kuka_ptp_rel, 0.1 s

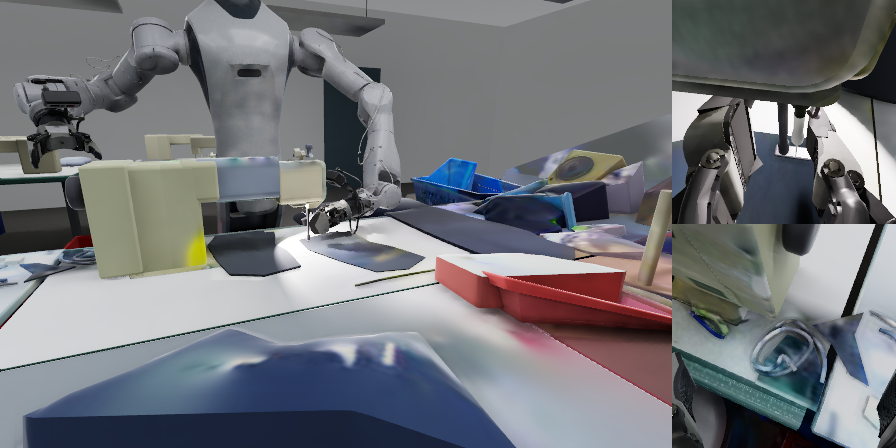R joints -147 -60 147 -122 -33 -42 30, 250 -442 231, 75 32 -59, 38 -93 -2, 121. L joints 35 -58 17 -49 58 -28 58, 375 94 58, 14 -97 -21, -99 -14 0, 29. Camera 1241 -180 308, -89 36 -27, 38 93 0

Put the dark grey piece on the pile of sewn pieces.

L: PTP_REL {A1 -0.44, A2 2.12, A3 0.05, A4 -2.42, A5 -0.10, A6 0.19, A7 -1.25}
L: GRIP(30.1)
